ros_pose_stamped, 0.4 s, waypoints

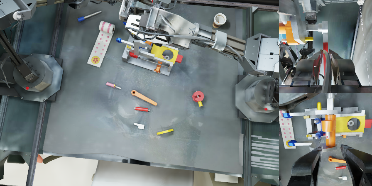R 121 15 232, 25 2 -97, -23 -97 -8, 33. L 230 2 245, -21 -98 1, 98 -21 0, 9. Camera -196 22 919, 19 1 -98, 9 -100 1
right_pose: {position: {x: 0.1212, y: 0.0148, z: 0.2315}, orientation: {x: -0.985, y: 0.122, z: -0.123, w: 0.024}}
right_gripper: {position: 0.0331}
left_pose: {position: {x: 0.2295, y: 0.0020, z: 0.2450}, orientation: {x: 0.547, y: 0.441, z: -0.552, w: 0.448}}
left_gripper: {position: 0.0090}

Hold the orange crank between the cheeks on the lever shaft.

right_pose: {position: {x: 0.1240, y: 0.0139, z: 0.2289}, orientation: {x: -0.985, y: 0.122, z: -0.124, w: 0.018}}
right_gripper: {position: 0.0334}
left_pose: {position: {x: 0.2228, y: 0.0017, z: 0.2473}, orientation: {x: 0.552, y: 0.447, z: -0.544, w: 0.447}}
left_gripper: {position: 0.0000}
